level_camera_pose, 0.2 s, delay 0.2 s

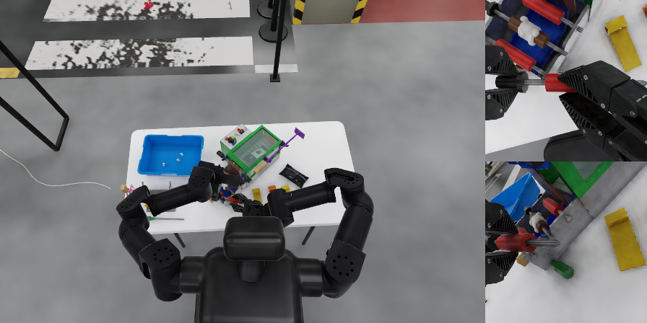R -46 1245 462, -53 67 53, -20 50 -84, 24. L -131 1254 490, -2 100 1, -24 0 -97, 17. Camera 1377, -1 88 47, 100 1 0
R489811365447567553480550416024 L467814373498600501476500403017

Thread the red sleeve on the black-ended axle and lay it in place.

R489811365448567553480550416010 L467813373498600501476500403036
